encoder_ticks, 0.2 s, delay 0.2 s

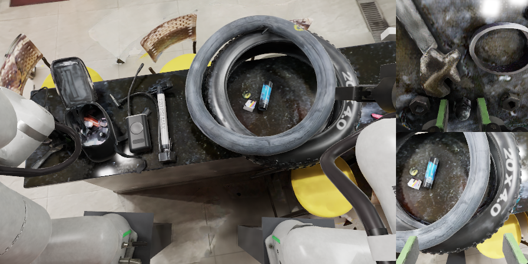R joints -2 -62 -6 -160 -3 126 -5, 350 -353 396, 46 -1 -89, 3 -100 2, 91. L joints 7 14 22 -152 -27 163 -62, 343 527 18, 2 -4 -100, 87 49 0, 36. Camera 65 -4 923, 32 3 -95, 3 -100 -2
2020,1341,1976,223,2010,3479,1989,91,2128,2205,2295,315,1735,3902,1338,36

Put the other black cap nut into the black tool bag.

2020,1341,1976,223,2010,3479,1989,91,2128,2205,2295,315,1735,3902,1338,0
